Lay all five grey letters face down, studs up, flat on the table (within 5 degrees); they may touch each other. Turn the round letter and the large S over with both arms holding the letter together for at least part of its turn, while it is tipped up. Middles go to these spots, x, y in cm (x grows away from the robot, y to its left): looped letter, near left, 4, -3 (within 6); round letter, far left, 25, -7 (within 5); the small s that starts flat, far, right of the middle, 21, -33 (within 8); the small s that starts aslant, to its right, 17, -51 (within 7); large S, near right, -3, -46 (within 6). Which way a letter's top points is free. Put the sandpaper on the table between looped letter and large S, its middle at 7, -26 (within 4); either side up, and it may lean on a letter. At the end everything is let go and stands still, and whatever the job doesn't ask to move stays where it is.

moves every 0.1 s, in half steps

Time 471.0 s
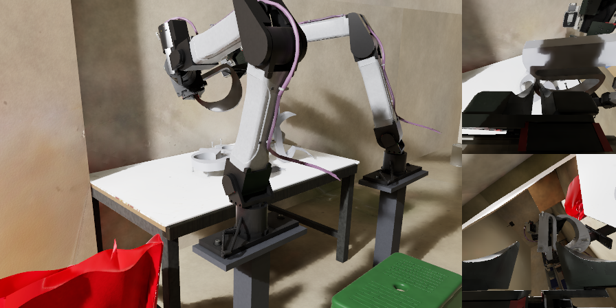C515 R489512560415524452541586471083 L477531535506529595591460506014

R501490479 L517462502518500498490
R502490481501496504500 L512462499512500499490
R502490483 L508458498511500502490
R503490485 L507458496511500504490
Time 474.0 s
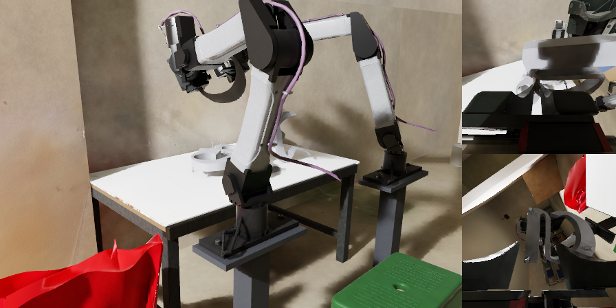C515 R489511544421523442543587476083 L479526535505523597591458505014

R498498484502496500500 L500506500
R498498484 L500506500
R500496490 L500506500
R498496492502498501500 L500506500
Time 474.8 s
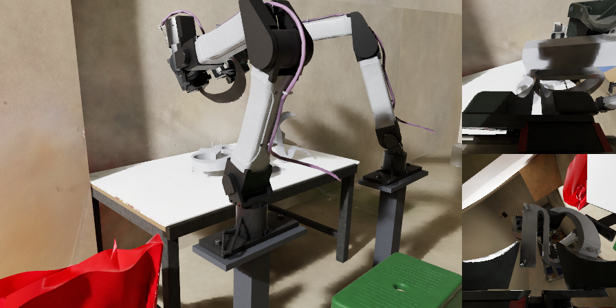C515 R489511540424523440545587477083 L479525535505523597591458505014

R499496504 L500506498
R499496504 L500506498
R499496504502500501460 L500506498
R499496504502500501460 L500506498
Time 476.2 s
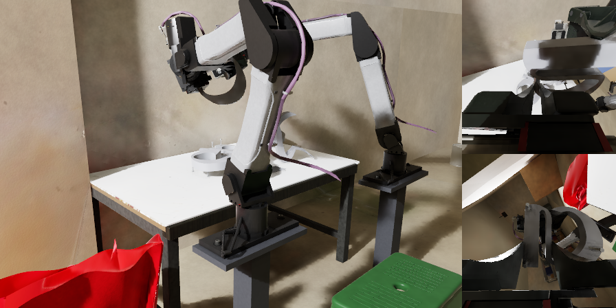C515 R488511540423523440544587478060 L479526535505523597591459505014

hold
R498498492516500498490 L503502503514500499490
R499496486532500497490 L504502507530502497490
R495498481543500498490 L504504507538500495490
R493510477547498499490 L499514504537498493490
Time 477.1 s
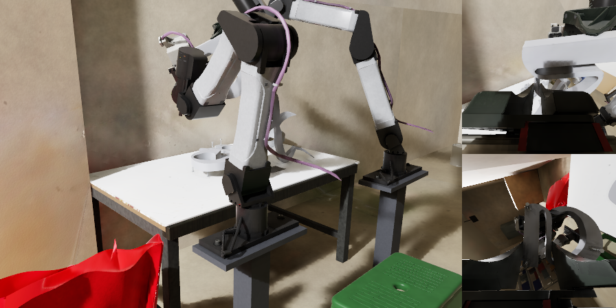C515 R490506535423544453544589511060 L480523536507479598591462485014

R484530504509502496490 L493532506493498487527
R487524505507502496490 L495526505494498491527
R489522505505502495490 L493524506495498495521
R492520500 L491522506493498497500
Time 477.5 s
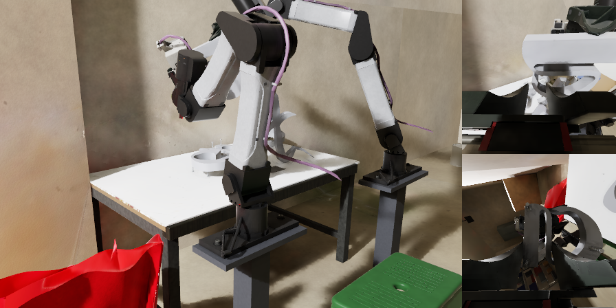C515 R489507536422545456543589515060 L480525536506480598590458486039

R493522497498500492490 L493518504
R495520495496498493490 L497510503
R499512496 L497508503
R502504526498506499490 L497506503
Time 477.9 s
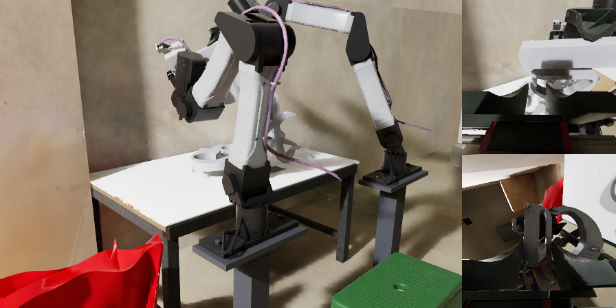C515 R488510536424547456546588515060 L480526537506482598589457487039

R503496557498512500490 L498504500
R505496581498518500490
R507496601498522500490
R509496601498522500490
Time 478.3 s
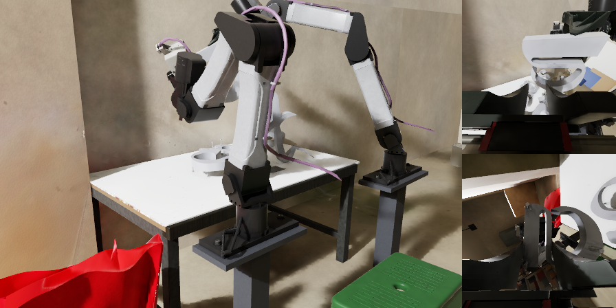C515 R488510547420547463547588511060 L480527537506482598590457487039

R513496571514508505490 L487484487500494502500
R516498543527494510490 L473468472502488501500
R512502526540486513490 L462448460505484503500
R509508519547482516490 L463430455510484506500
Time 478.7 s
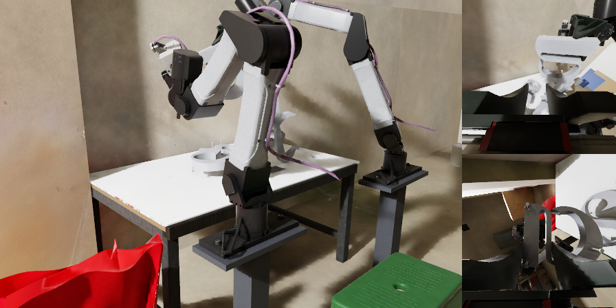C515 R490510554419549467544587522060 L475526533499485599589455494039

R503518520549482515490 L465432457508484506500
R498524517551480515490 L464430461508486506500
R490530511550480513490 L467424463510486508500
R485532508550480513490 L469418464511488510500
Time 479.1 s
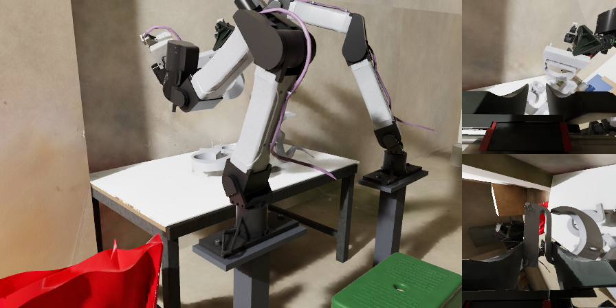C515 R489513556419550471534582546060 L469521527490487599589454503039

R478536495553480514490 L474420467511490510500
R473538490553480514490 L476422467511490510500
R468546487553480514490 L479426470510492508500
R466564486549482509490 L480428470508492508500
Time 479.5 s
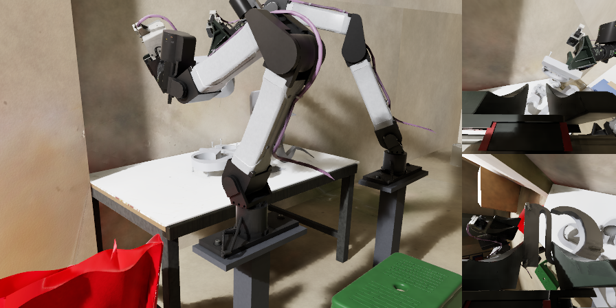C515 R484516553417549474520570569060 L463516523483486598589455509039

R457576483549484507490 L483428471508494508500
R450584481549484507490 L487430472509494510500
R448588481547486505490 L490434476509496510500
R448592481546488503490 L493438477508496508500
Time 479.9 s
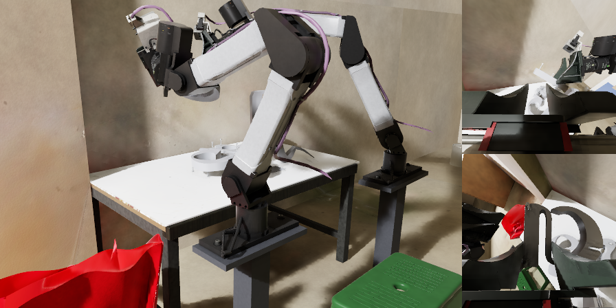C515 R475525547416548477507552585060 L460512519478486597588455514039

R461576491537492501490 L496442482508498508500
R461574491535492502490 L498444484508498508500
R456574490533492502490 L498444484508498508500
R452578487533492502490 L498444482508498508500
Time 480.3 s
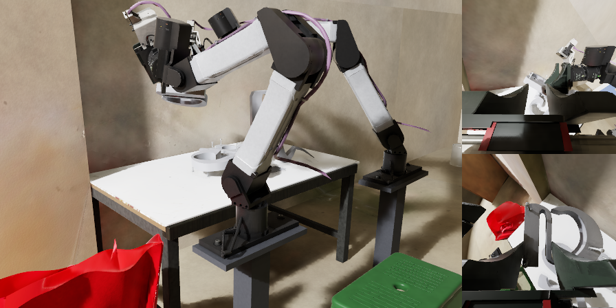C515 R468533543415549480499537593060 L458510517476486596588455516039

R451586483533492500490 L500444484508498508500
R449582483531492503490 L503444485508498508500
R445574486532492507490 L503446485508500506500
R462544497524496507490 L503448487508500508500
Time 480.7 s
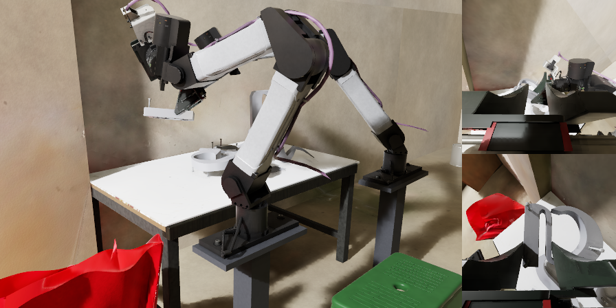C515 R459548538416551481492523597060 L456509516474486595588456518039

R463540501522498507490 L503450487508500508500
R455536500523498511490 L505452488508500506500
R444546497525496510490 L505450486508500506500
R462542497520496506490 L505450488508500508500
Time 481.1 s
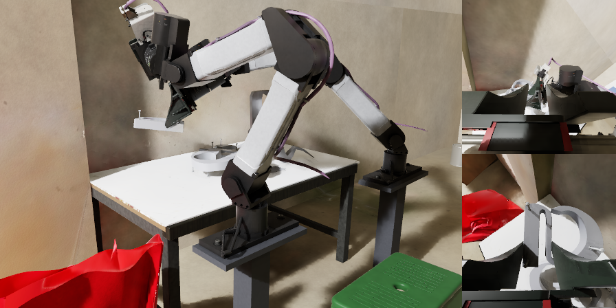C515 R453555536415550483488513598060 L456508515473486595588455518039

R464550502517496504490 L505450488508500508500
R459548510518498506490 L506450490508500508500
R452550513518498508490 L506450490508500508500
R465544510514498507490 L506450490508500508500
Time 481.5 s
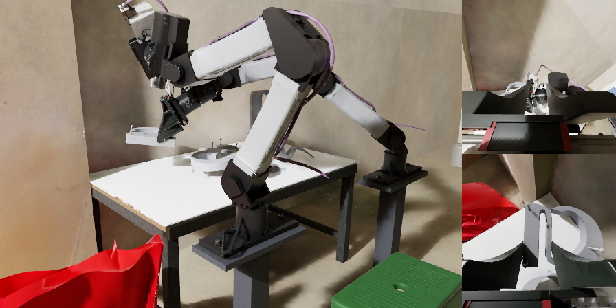C515 R447565536415550485485506599060 L455507515472486595588456519039

R480542509511500502490 L506452490508500506500
R486532510506500501490 L508454490508502506500
R488526511 L508454490508502508500
R488524511504502501490 L508454490508502508500
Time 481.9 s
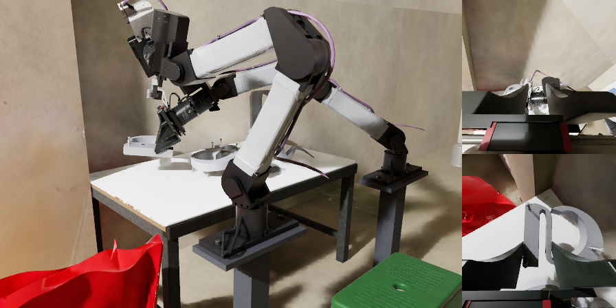C515 R445571536415551485484503599060 L455505514472485595588456519039

R492522510 L509462494506502507500
R493522512 L507476496
R493520512502502500490 L501490498
R495520512
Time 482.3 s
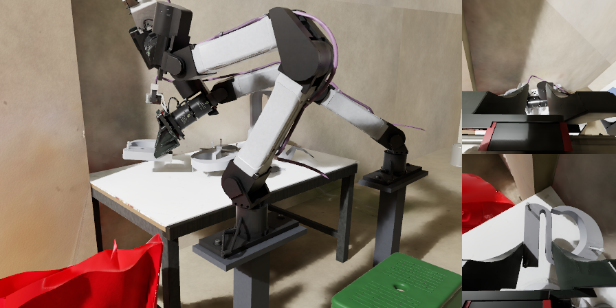C515 R444574536416552485484503599060 L456501514474482595589458517039

R493522512
R495518514504502499490
R495510514
R493502512
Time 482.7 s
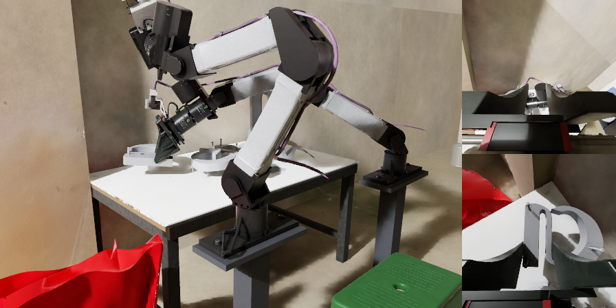C515 R444577536417553485484503599060 L456501514474482595589458517039

R493496512
R495496514
R497500513
R499502513
R498502511
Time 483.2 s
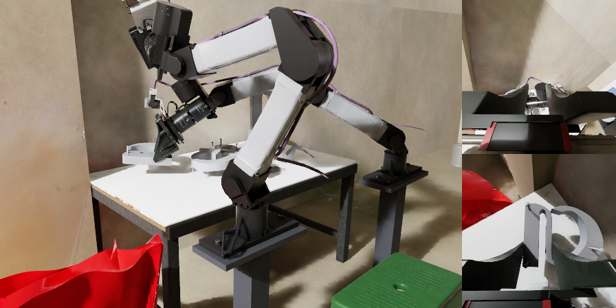C515 R444577536416552485484502599060 L456501513474482595589458517039

R498502509
R499502504
hold
hold
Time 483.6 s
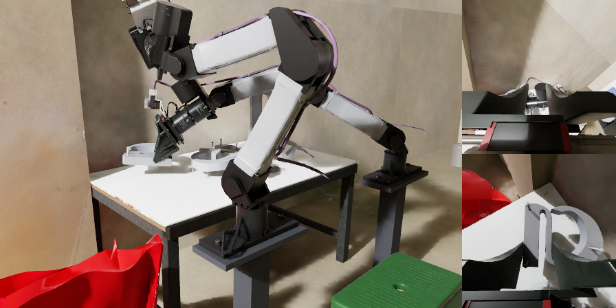C515 R444577537416553486484501599060 L456501513474482595589458517039

hold
R500514500500500498490
R502532500499500496490
R502542500499500494490
R506548501498500492490
R506544501498500492490
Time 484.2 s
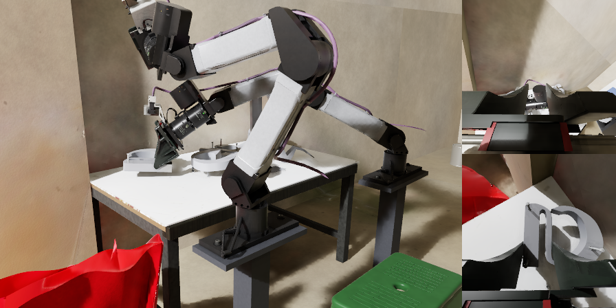C515 R444582537417555486484502599060 L456501514474482595589458517039

R506536499498500492490
R506528499499500494490
R505522497
R503512497
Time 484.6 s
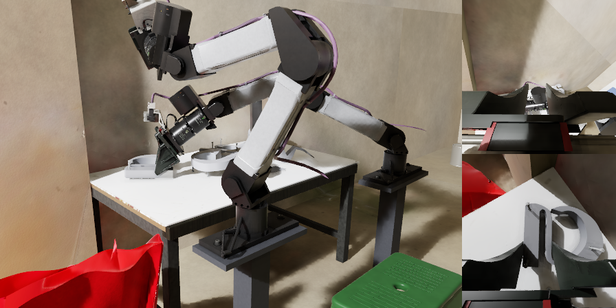C515 R444586537419556486484502599060 L456501514474482595589458517039

R504508499
R504510499
R504510499
R504510499
R504508499
R503510497
R506510499
R506510499499500496527
R506510499499500496527
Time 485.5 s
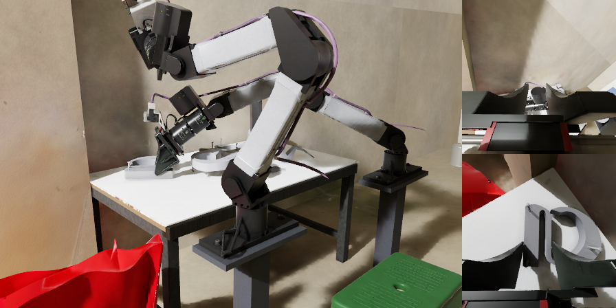C515 R444586537418556486484502599074 L456501514474482595589458517039

R504506499499500496523
R504506499
R504504499
hold
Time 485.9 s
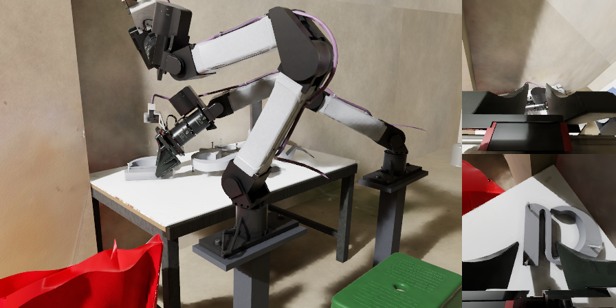C515 R445587537419557486485502599086 L456501514474482595589458517039

hold
R496470499499500506500
R492438500500500510500
R492438500500500510500
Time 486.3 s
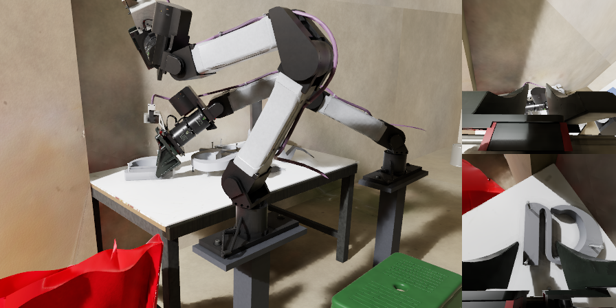C515 R445587537420558486485502599086 L456501514474482595589458517039

R495410503499500515500
R497380507500500518500
R500352510501500520500
R500362510500500518500
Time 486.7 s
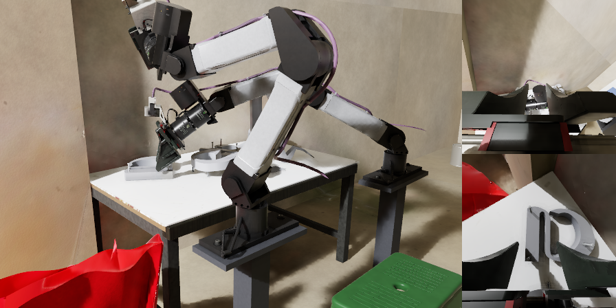C515 R445580537418556486485502599086 L456501514474482595589458517039

R512362518500500516495
R524368523501500512495
R533362527501500512500
R526380523501498512500
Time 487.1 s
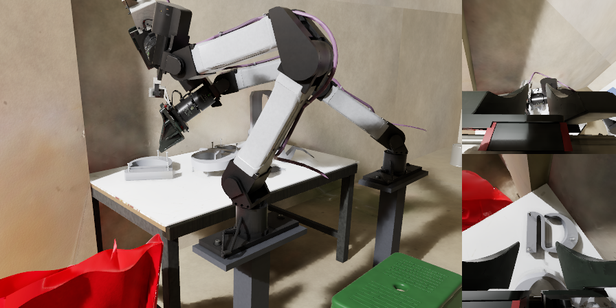C515 R448568540417554487486502599082 L456501514474482595589458517039

R533384519503496512487
R545394518502496508487
R554392520502496508493
R541400517502496510500
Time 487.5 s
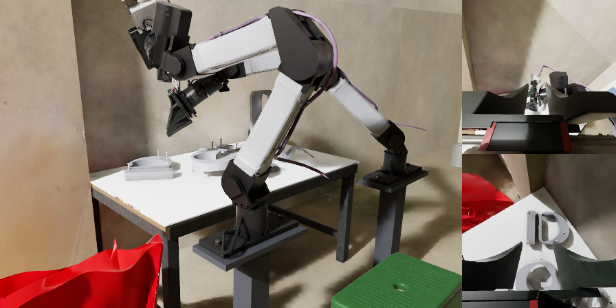C515 R453558542417554487486502599069 L456501514474482595589458517039

R545396518503496512489 L504510509496500491507
R556400518504496509489 L509520519490502482507
R566400519504496507493 L514522523489504478500
R549408517502496510500 L513504520495504487500
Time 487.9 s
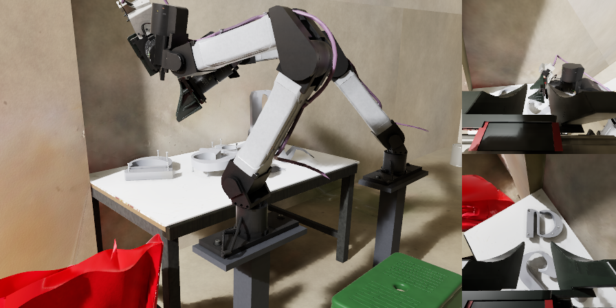C515 R460548545417554488486501599059 L457506516474491596584449518046

R552406519502496510500 L511506520495502487507
R562414518504494507500 L512514526491502481507
R573412520503494505500 L513520530488504476500
R557418513504496509500 L509510522494502483500
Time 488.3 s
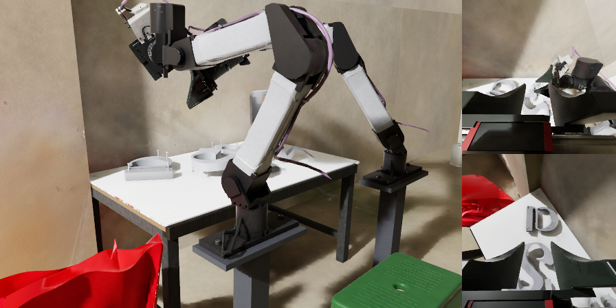C515 R468540549417554488486500599059 L458509519476501597578441520052

R559414513505496511500 L509508522494502485507
R569422512504494507500 L512514524491502481507
R578420518503494505500 L513520530488504476500
R559428517504496507500 L509512522492502483500
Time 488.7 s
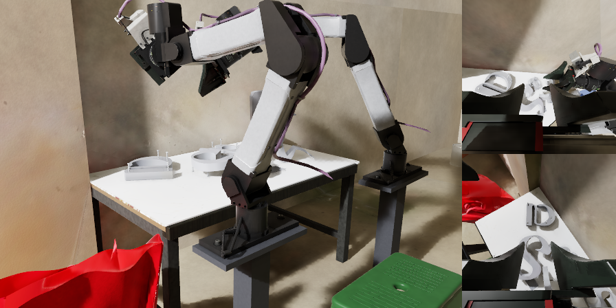C515 R477532552417554488486499599059 L460513523478510597571433523059

R560426512504494509500 L511510522494502483508
R572434510504494507500 L514514525491502481508
R584432515504494507500 L515520529488504476500
R564436511504496509500 L510514524492502483500
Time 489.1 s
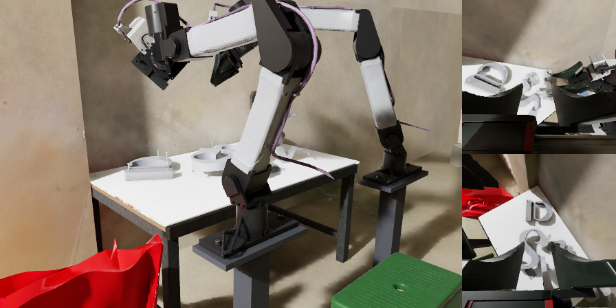C515 R486525554416554488485498599059 L461516526482519597563426526066

R566434511504494509500 L512514524494502483505
R576442509503494505500 L516516525491502480505
R588444514505494505500 L517522529488504474500
R566446509504494507500 L512514524491502481500
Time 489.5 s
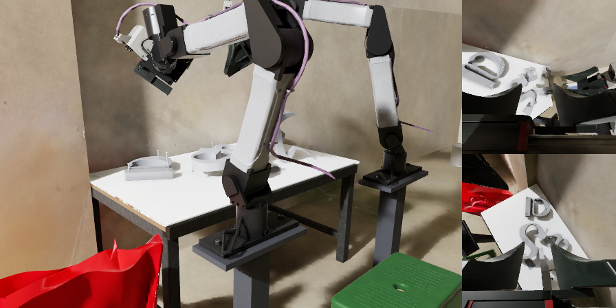C515 R496518557417554489485498599059 L463520529486527595553421530070

R567444507506492509500 L512512524492502483500
R576452507506492507500 L516514525491504480500
R587448512506494507500 L518522531488506476500
R569452506506494509500 L514518525491504481500
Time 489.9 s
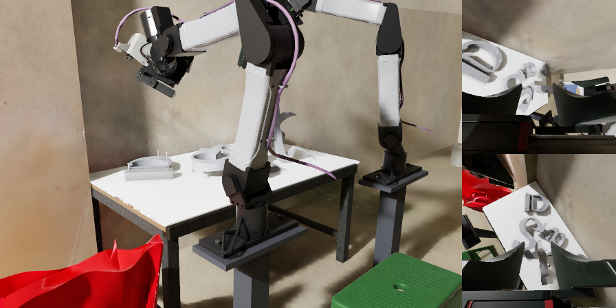C515 R506513560416554489485496599059 L463524533491535593544417535070

R569454504506492509500 L518516524491504481500
R579466504505492505500 L521516526491506480500
R591468511505492503500 L522520532490506474500
R569468504506492507500 L518518524491506480500
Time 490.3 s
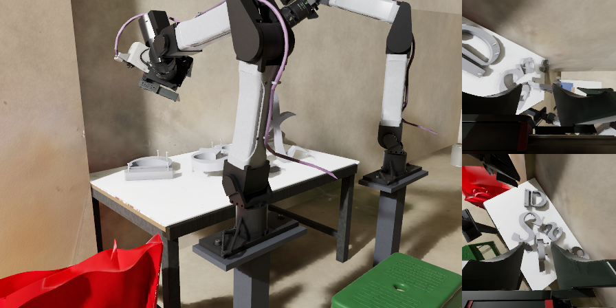C515 R517509563417554490485495599059 L465528536496542591534415541070

R568470502508490508500 L522518524491508480500
R579482502507490504500 L525514527493508477500
R593486509509492504500 L528518532490510474500
R568482502508490506500 L526516525493510479500
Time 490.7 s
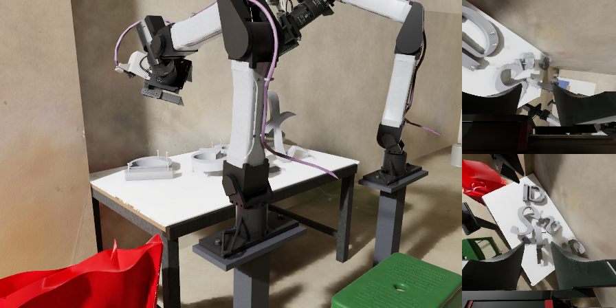C515 R529507567417555491485492599059 L466532540503548588525415546070

R559502498510488508500 L528516524493510477500
R559530498512488505500 L531518528492510473500
R560544502511488504500 L532520531491512471500
R533548498514488507500 L532526531488512468500
